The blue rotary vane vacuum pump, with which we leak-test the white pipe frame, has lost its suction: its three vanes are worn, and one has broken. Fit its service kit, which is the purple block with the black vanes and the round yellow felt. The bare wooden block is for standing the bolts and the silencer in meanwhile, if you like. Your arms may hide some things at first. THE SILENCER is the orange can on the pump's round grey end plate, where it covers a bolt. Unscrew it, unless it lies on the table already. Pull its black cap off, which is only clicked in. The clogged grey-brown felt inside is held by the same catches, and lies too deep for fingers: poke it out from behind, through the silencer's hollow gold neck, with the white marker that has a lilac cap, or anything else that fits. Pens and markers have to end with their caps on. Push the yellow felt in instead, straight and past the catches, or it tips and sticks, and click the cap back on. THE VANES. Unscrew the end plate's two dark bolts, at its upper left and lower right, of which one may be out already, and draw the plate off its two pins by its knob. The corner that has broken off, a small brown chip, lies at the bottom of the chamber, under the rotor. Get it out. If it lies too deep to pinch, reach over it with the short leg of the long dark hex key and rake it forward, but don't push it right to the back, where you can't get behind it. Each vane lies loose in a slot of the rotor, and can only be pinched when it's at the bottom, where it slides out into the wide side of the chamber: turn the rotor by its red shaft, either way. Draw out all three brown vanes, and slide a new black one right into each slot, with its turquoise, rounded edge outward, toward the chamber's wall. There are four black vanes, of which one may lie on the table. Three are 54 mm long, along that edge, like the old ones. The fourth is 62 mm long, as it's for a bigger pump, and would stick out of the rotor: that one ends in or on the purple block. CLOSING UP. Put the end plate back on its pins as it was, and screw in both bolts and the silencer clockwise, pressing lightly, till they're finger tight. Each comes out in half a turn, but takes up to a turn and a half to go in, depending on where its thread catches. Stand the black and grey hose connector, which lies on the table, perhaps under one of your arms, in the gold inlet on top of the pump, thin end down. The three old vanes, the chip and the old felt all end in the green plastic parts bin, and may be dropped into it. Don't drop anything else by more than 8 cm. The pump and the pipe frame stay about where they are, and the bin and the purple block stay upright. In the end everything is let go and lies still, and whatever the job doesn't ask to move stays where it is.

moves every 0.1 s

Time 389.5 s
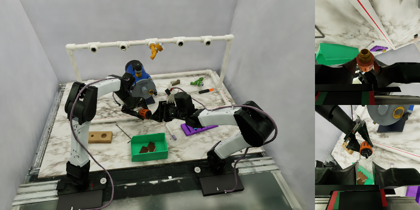C544 R496686424426536557567544559041 L482696435546589500550474583052

R494506504505496495494
R494506505506496495495
R493502507508496495500
R492496509510495497500
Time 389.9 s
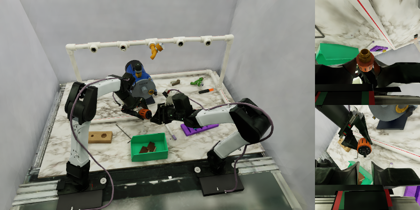C544 R495690424427540555568540562035 L482696435546589500550474583052

R490494510511495497500
R489494511511495497500
R488493511511495497500
R490491509509496498500
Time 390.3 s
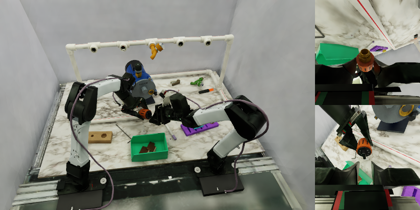C544 R493692425426541554567532567035 L482696435546589500550474583052

R493489508508497500500
R495489507506498501500
R496489506505499502500
R496490506504499502500
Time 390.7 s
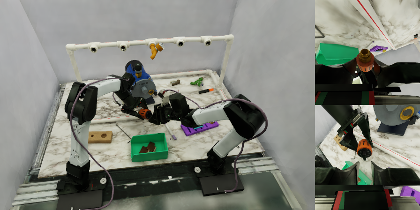C544 R493692426426540554566529569035 L482696435546589500550474583052

R496490505504499502500
R496491505503499502500
R497494503
R498498501
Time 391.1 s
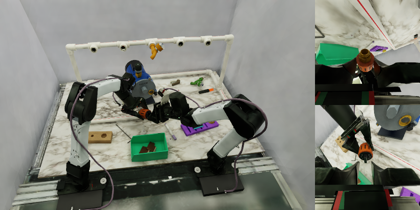C544 R492689427425537554565528571035 L482696435546589500550474583052

hold
hold
hold
R498502501
